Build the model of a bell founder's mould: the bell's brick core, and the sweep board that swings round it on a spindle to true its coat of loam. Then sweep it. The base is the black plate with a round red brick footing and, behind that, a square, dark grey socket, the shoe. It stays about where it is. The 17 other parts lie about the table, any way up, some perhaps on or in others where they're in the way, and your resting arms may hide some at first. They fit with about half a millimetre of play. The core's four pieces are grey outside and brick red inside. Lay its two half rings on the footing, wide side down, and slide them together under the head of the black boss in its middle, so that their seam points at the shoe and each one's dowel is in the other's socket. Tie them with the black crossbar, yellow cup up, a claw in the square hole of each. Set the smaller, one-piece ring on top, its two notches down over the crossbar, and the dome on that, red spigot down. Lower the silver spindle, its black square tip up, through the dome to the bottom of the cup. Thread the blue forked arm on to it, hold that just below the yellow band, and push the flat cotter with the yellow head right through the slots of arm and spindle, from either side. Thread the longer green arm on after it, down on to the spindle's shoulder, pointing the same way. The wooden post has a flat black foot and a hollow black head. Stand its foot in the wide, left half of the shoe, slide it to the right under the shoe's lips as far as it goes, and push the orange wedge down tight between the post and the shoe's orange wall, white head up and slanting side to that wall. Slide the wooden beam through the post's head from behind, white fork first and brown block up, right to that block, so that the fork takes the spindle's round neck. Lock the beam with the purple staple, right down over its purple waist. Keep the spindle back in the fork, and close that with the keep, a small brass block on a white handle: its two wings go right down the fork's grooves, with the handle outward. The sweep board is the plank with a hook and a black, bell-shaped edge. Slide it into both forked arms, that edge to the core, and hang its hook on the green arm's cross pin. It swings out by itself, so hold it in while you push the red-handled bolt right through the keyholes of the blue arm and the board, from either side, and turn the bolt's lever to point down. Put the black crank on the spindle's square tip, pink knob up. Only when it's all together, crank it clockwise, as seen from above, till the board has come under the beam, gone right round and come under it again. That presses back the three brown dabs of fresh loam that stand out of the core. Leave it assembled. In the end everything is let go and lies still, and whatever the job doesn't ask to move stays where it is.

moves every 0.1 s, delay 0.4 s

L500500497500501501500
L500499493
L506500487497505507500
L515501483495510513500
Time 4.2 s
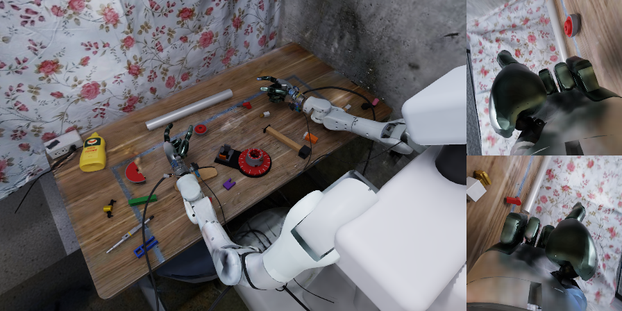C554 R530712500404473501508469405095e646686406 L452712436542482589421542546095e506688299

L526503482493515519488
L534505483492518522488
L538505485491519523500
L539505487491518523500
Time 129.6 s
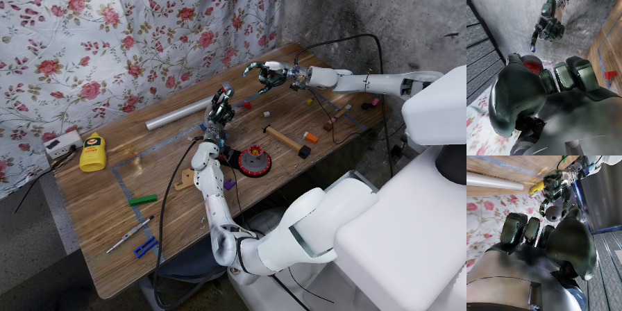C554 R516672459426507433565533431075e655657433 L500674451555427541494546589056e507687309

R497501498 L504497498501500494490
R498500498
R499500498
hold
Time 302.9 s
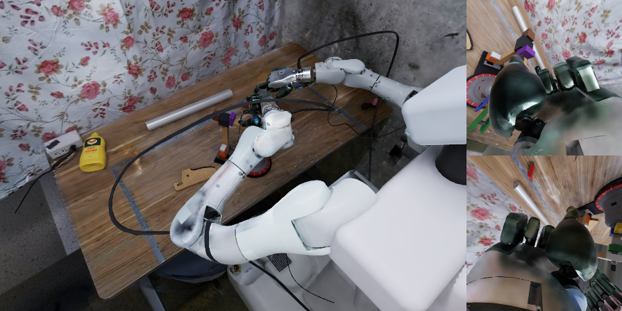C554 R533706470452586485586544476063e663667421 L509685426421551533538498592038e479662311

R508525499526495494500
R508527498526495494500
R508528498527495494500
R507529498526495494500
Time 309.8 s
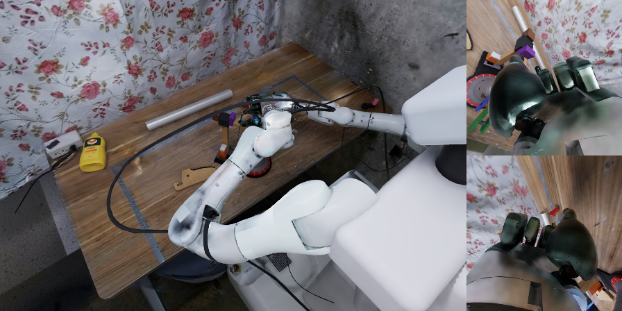C554 R538732485455581539580556476045e664679408 L509685426421551533538499592038e479661311

R498495487477508513490e504503492
R498495487476508513490e503503492
R497493485476507514490e504503491
R498492485475506514490e504503491
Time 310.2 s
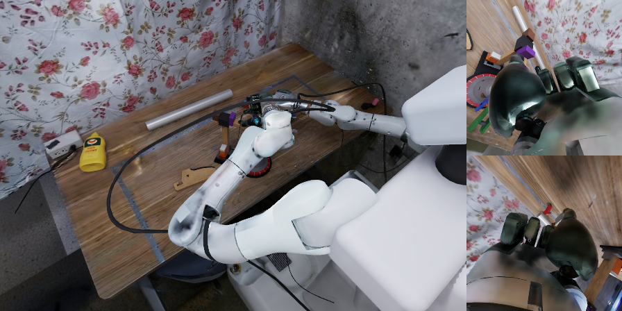C554 R537731480444581517565556449045e665680405 L509685426421551533538499592038e479661311

R498491484475506513490e504503491
R497488484475506514490e504503491
R496486483475505514490e504503491
R497486483475505514490e504502491
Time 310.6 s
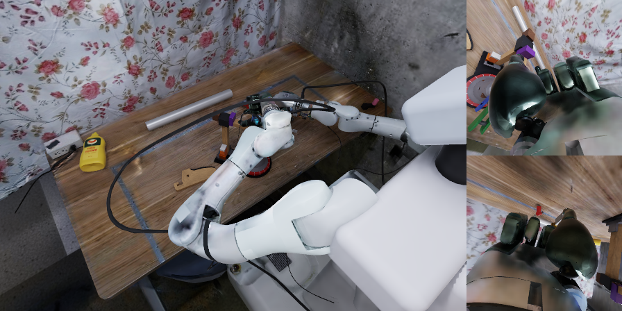C554 R536729473428569493547541422045e667681402 L509685426421551533538499592038e479661311

R497483483475505514490e504502491
R496481483475504514490e504502491
R496478483476503514490e504502491
R498476485476503515490e504502491
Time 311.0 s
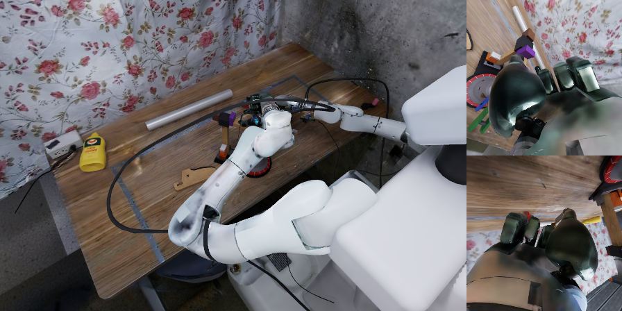C554 R535724466416550478536520409045e668682399 L509685426421551533538499592038e479661311

R499475485476502515490e505502490
R499473486476502515490e504502491
R500470488477502515490e504501491
R501469489478501514490e505501491
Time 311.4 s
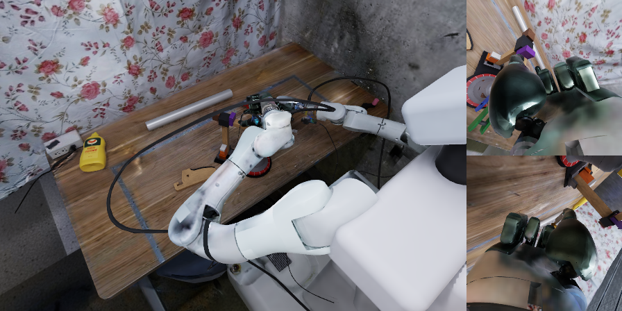C554 R533715458407518468530488405045e670683395 L509685426421551533538499592038e479661311

R502469490479501514490e504501491
R504467492479501515490e504501491
R505467493479500515490e504501491
R506467496481500514490e504500492
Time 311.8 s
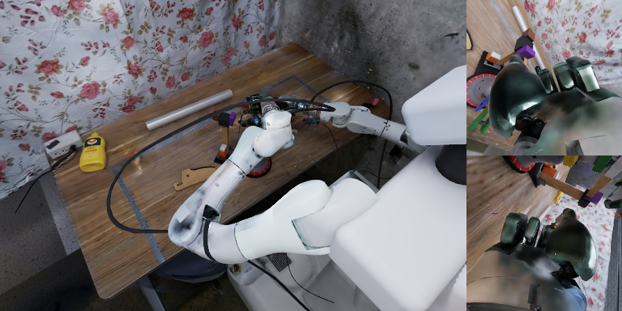C554 R533703452406487469534464413045e672683391 L509685426421551533538499592038e479661311

R508467497482500514490e504500492
R509467498482500514490e504500492
R510468499483499514490e504500492
R511469501484499513490e503500492
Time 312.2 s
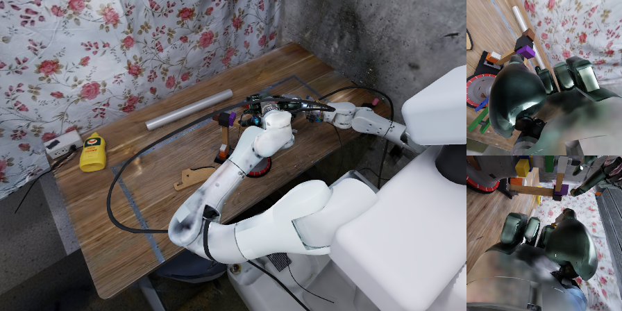C554 R535689450412459477543448427045e674683388 L509685426421551533538499592038e479661311

R512471502485500513490e504500492
R513472503485500512490e504500493
R513473503486499512490e503500493
R513474504488499511490e503500494
